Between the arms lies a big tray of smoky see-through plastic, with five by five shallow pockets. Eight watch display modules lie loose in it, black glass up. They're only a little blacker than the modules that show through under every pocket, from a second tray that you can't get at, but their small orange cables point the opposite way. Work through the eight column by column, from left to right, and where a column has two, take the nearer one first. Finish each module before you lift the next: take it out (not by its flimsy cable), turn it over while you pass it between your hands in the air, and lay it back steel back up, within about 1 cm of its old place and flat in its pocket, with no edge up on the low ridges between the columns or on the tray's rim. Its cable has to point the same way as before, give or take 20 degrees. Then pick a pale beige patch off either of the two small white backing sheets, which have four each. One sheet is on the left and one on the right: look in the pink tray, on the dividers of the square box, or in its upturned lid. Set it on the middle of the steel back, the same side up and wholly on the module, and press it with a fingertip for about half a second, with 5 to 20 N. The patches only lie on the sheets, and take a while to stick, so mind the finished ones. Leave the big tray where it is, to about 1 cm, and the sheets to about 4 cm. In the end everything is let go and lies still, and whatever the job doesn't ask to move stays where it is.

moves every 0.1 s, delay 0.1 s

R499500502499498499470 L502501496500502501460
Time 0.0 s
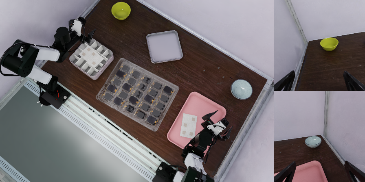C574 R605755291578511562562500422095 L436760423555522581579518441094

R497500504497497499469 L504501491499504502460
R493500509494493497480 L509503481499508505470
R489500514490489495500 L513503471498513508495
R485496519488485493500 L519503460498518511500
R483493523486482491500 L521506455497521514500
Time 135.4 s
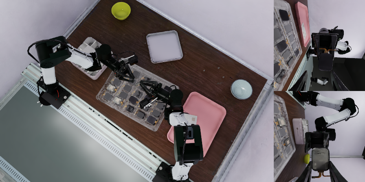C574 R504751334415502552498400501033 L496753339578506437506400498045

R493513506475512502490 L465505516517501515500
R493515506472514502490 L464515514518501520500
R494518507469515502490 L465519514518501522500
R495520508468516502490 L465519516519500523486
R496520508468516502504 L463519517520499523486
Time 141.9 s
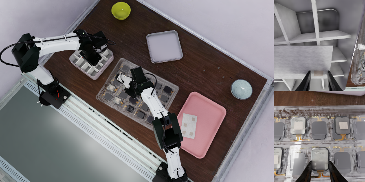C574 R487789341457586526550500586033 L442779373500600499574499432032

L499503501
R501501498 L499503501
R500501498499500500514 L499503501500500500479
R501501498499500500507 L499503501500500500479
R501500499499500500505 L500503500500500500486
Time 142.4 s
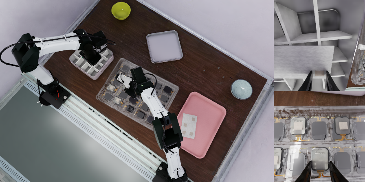C574 R487790341457586526550499586039 L441779373500600499574500433021

L500503498500501500495
L500503498500501500495
L500503498500500500495
L500503499500500500505
R499495499500500500500 L500503499
R499491500501500500500 L500503499
R499478502504500501500 L500498500501500498500
R499466504507500502500 L501493500502500497500
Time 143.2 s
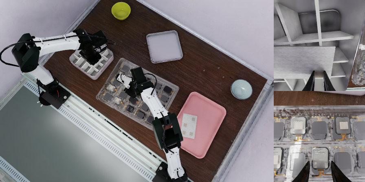C574 R487790341457586526550500586041 L441779373499600500574500433016

R504453503509500503500 L504483500505501493500
R509442501511501504500 L507474499507503489500
R520445491510501503500 L513468496508507486500
R528454482507501502500 L517466493509510486500
R526470485505501501500 L514475493506509490500
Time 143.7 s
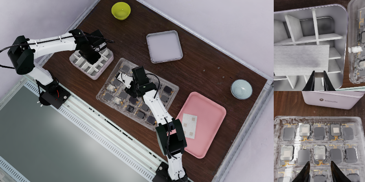C574 R489778339454583531551496586041 L443774373508600504572498430016

R528480485503501501500 L515484491505511494500
R529486480502500500500 L518488490504513496500
R532489475501500500500 L521489488504516496500
R536483474502500500500 L524490487504517497500
R535480475503500500500 L527490489504518497500
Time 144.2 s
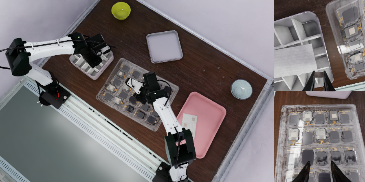C574 R501775330456584531553497584041 L448772368513599506559497420016

R534482474502500499500 L528489490504517496500
R534486471500499499500 L528489490504518496500
R534489470499499499500 L528489490504518496500
R534491469 L528489489504518496500
R535491467499499499500 L528490489504518497500
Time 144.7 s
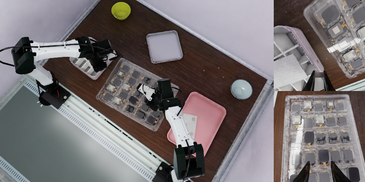C574 R515770320457584532556497583041 L456773363513599504540499409016

R534490467499499499500 L528490488504518497500
R533491467 L528489489504518496500
R533491467498499499500 L528489488504519496500
R533493465497498499500 L528489488504519496500
R531494466497498499500 L527489489504518496500
